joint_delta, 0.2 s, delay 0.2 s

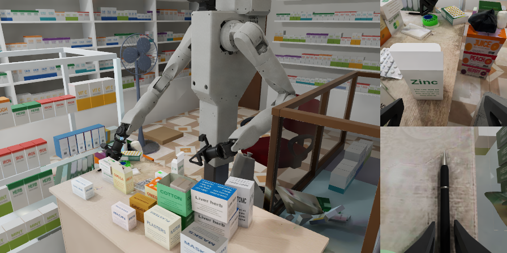R joints -23 -33 53 65 -51 -24 -7, 628 -212 16, 57 19 -80, 31 -95 -1, 21. L joints -37 15 7 -105 -6 -8 58, 286 179 135, 43 -80 -42, -88 -48 0, 85. Torso joints -144. Base. Head 0 66. Camera 1057 1334 813, -51 -79 -34, -84 54 0

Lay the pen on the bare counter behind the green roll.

R523461470625471457441501 L500500500500500499500502 B500500500 E500500
